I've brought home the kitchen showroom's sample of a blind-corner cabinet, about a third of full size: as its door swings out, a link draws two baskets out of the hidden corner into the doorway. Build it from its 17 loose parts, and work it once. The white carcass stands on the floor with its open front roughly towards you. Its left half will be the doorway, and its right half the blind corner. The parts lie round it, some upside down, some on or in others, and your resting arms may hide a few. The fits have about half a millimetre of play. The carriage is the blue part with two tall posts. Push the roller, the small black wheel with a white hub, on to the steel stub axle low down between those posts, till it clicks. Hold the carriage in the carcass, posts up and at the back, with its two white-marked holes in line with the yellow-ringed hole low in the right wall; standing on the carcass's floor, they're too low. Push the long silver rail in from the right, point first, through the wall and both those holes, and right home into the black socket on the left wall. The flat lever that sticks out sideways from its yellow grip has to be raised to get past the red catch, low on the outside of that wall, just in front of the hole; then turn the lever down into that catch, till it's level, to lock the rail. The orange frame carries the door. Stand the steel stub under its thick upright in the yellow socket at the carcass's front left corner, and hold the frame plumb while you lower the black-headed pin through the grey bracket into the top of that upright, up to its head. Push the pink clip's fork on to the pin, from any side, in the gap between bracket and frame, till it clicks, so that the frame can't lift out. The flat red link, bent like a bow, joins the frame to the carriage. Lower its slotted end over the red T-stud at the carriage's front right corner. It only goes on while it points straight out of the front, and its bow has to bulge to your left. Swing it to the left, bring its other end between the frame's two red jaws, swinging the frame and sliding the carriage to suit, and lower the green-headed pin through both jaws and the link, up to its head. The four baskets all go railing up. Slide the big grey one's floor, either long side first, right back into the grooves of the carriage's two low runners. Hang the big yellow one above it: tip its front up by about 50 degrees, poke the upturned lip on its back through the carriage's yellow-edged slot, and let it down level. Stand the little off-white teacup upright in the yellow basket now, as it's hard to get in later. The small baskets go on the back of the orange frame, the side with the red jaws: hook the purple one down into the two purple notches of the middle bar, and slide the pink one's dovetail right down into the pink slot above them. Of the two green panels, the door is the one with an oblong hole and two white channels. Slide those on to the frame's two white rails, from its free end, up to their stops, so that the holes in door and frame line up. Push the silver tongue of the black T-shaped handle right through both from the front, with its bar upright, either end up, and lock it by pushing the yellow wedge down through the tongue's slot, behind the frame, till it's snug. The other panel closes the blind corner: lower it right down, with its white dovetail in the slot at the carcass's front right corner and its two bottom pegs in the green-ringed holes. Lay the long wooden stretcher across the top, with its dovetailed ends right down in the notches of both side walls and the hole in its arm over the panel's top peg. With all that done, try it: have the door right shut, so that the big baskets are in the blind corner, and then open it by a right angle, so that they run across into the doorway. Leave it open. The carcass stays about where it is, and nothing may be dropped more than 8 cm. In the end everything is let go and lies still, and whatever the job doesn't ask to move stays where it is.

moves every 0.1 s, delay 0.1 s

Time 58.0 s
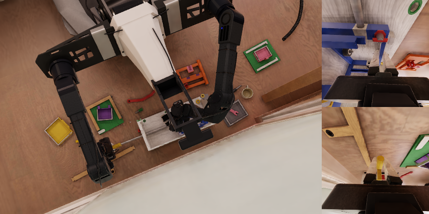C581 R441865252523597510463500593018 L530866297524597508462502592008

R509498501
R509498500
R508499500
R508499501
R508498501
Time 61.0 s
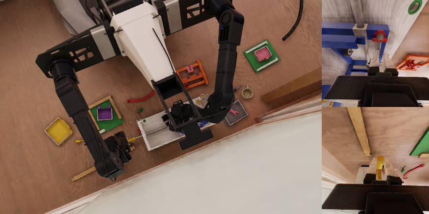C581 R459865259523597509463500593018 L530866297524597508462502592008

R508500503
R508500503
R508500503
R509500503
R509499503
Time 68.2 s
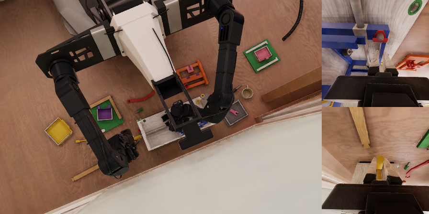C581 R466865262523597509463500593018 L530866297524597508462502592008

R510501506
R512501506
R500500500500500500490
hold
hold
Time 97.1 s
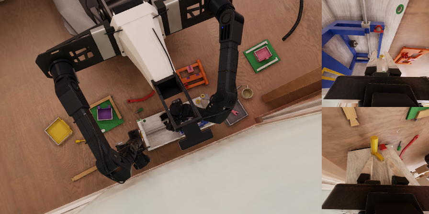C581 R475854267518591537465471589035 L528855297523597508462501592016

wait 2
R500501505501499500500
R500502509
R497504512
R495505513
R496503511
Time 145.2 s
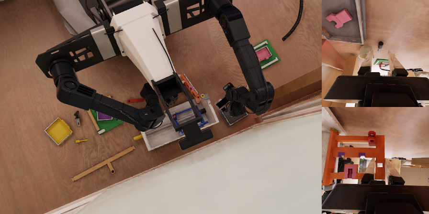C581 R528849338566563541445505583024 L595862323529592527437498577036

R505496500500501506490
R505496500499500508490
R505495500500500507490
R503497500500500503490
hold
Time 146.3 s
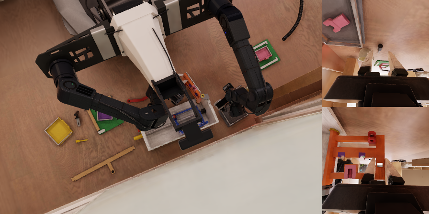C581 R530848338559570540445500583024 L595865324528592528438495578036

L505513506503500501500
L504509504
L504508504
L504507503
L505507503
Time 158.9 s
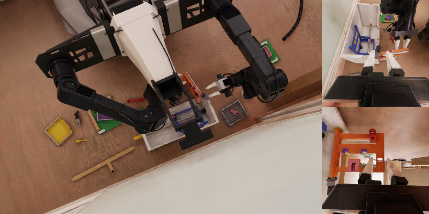C581 R528844337559570540445499583033 L553818313419551470463498593026

R496495496
R496495496
R495495496
R497496498
R499498499
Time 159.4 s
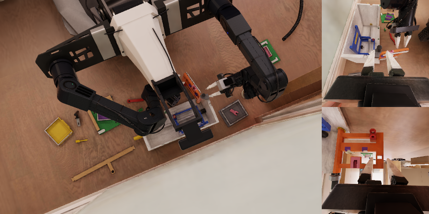C581 R526841335559570540445499583033 L553818313420551469463498593026

hold
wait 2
L512501501506494499500
L524501501512489498500
L527505499514487496500
L524507496514487496500
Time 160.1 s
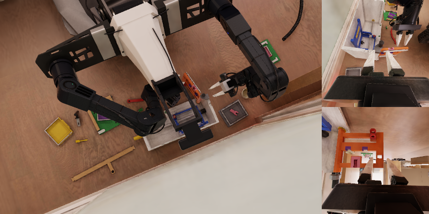C581 R526841335559570540445500583033 L560819314424556467452487587026

L520509494514487497500
L519511493513487497500
L516512493513487497500
L515513494513487497500
L512513494513487497500
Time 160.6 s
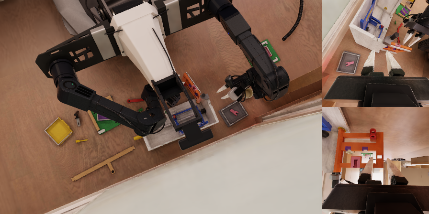C581 R526841335559570540445500583033 L568823311434567466435471570026

L511513493512487497500
L510512492512486498500
L510513493512486498500
L509513494511486497500
L508514494511486497500
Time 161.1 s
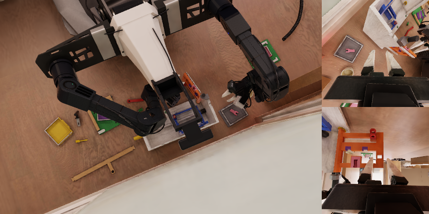C581 R526841335559570540445500583033 L575829308447578467418462543026

L507514495511485498500
L506514495511485498500
L506514496511485497500
L506513495510485497500
L505513496510484498500
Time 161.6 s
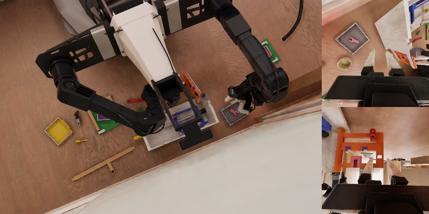C581 R526841335559570540445500583033 L580836305460587470408462512026

L505514497510484498500
L504515498510484497500
L504515498510484497500
L503514499509484498500
L503514499509484497500
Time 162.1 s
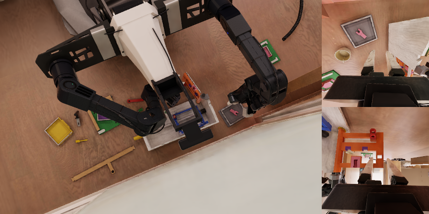C581 R526841335559570540445500583033 L585842304474593476408469478026

L503515500509484497505
L502515500509484497505
L503515500509483497500
L502515500509483497500
L503515501508484497500
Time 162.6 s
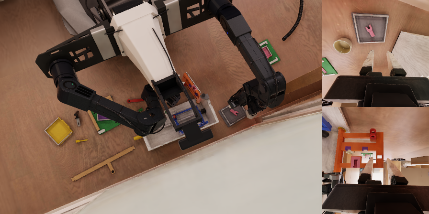C581 R526841335559570540445500583033 L589848303488598485419482445031

L502515501508484497500
L503516501508483496500
L502517498507483496500
L501517497506487498500
L500516497504492499500
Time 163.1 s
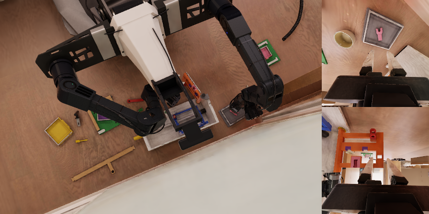C581 R526841335559570540445500583033 L592854303498600494436494424031

L500514498503495499500
L499512499503496500500
L498510499502496500500
L498509499502496500500
L498509499502496500500
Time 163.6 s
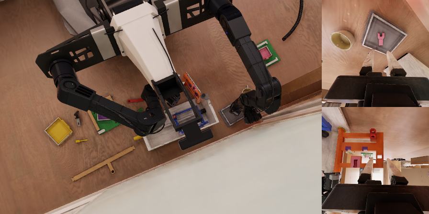C581 R526841335559570540445500583033 L594859301500600497442498418031

L498509499502496500500
L498507500502498500500
L496505501
L496503501
L496502501
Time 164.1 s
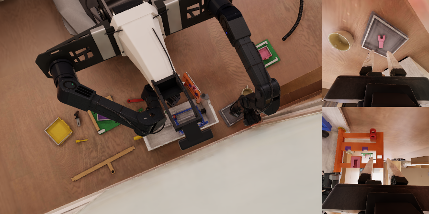C581 R526841335559570540445500583033 L594861300501600499445500416031

L496502501
L496502501
L497501501
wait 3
L500509500500498500500
L500516500500497500500
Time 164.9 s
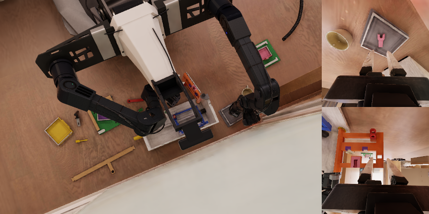C581 R526841335559570540445500583033 L593862300500600500447500416031

L499519500500497500500
L499517501
L499514500500498500500
L500510500
L500508500
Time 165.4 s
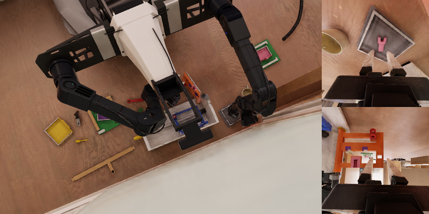C581 R526841335559570540445500583033 L593869300500600500450500413031

L500507499
L501508499
L500508500
L500508501
L500505500
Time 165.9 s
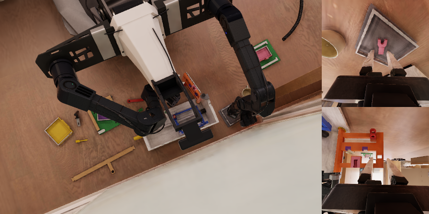C581 R526841335559570540445500583033 L593871300500600500450500413031

L501502499
L501501499500500500470
L501500499500499500470
L501500499500499500482
L501500500500500500488
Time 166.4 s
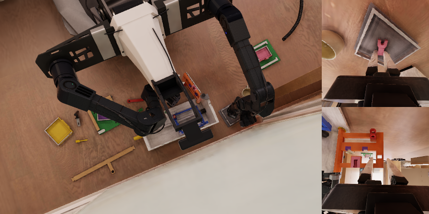C581 R526841335559570540445500583033 L593872300500600500450500413013

L501500500500500500488
L501500500500500500488
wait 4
L499484500500501500490
L498468501
L491456509499508500490
L485453514498514500490
L479456520500517502490
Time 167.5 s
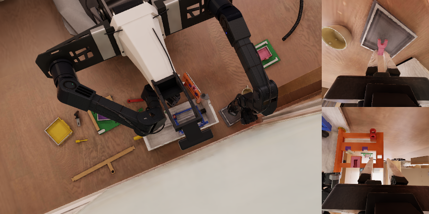C581 R526841335559570540445500583033 L591863304500600501444501417013

L478460521501518502490
L480460520500519502490
L478459521499519502490
L477461522499519502490
L474463522498519502490
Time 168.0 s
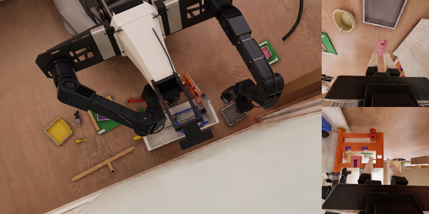C581 R526841335559570540445500583033 L581845315497600505420501439013

L472466523498518501490
L470469524499519501490
L468476523499519501490
L467483521499518501490
L476490516500512502490
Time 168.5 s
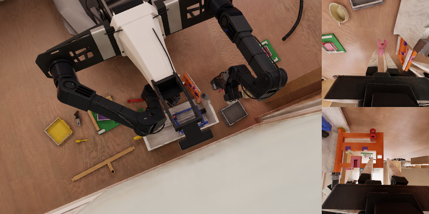C581 R526841335559570540445500583033 L568832326499600503405500468013

L474495515501513502490
L474497511500514500490
L472498511500513501490
L478501505500510501490
L483502498500508501490
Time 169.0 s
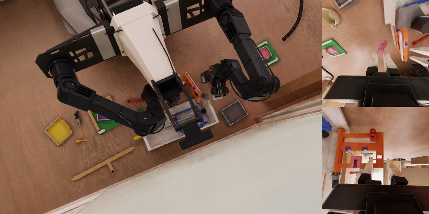C581 R526841335559570540445500583033 L557830330500600503401500487013

L486503494499506500490
L489503492498505500490
L491502494499504500490
L492502495499503500490
L493501495499503501490
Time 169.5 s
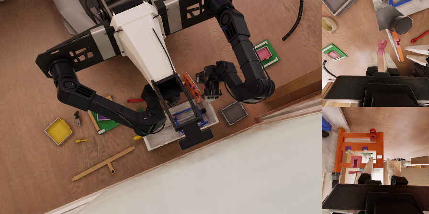C581 R526841335559570540445500583033 L551831328500600502400500496013

L493501496499504501490
L493501496499504500490
L494501497
L496501499
hold
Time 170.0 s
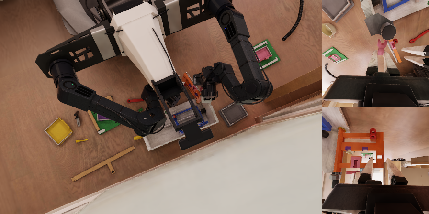C581 R526841335559570540445500583033 L549832326500600501400500500013

hold
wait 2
L500499497
L500499494499499500490
L500499494
L501499493
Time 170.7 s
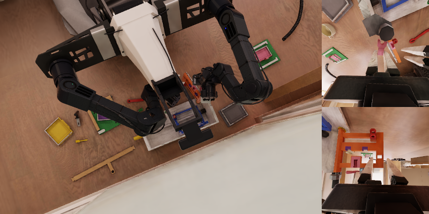C581 R526841335559570540445500583033 L549832326500600501400500501013

L501499492
L501499493
L501499495
L501499498
hold
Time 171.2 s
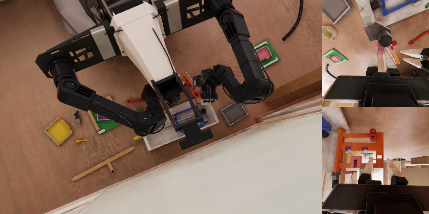C581 R526841335559570540445500583033 L549832324500600500400500501013

hold
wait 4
L501499501500499500490
L501499501
L501499499
L501500496
